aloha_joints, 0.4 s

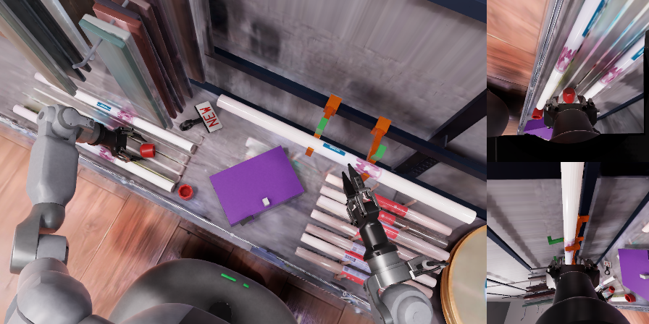R joints -67 49 27 120 140 -21 20, 501 -114 420, 73 67 -10, -12 -1 -99, 45. L joints 51 -55 -51 -54 -153 12 -83, 416 458 39, 27 -51 -82, 88 48 -1, 62. Camera 181 -19 1291, 26 13 -96, 45 -89 0
[0.890, -0.967, -0.891, -0.951, -2.669, 0.202, -1.443, 0.65, -1.174, 0.857, 0.478, 2.087, 2.438, -0.368, 0.342, 0.47]

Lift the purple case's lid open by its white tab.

[0.917, -0.932, -0.929, -1.002, -2.699, 0.182, -1.493, 0.65, -1.189, 0.776, 0.340, 2.081, 1.956, -0.456, 0.206, 0.38]
